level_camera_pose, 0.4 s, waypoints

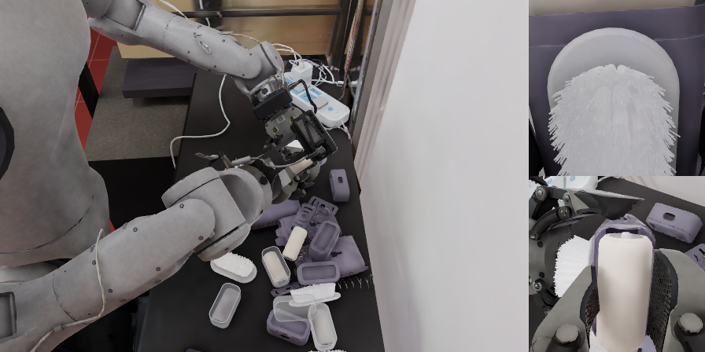R 66 526 480, 57 38 73, 55 48 -68, 27. L 77 581 517, 38 25 -89, -84 50 -22, 85. Camera 753, 0 76 65, 100 0 0
R517632370557538573555548432027 L519645379538525411416550478085

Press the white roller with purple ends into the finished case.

R516631369557538573555548432048 L519645379539525411416549477045
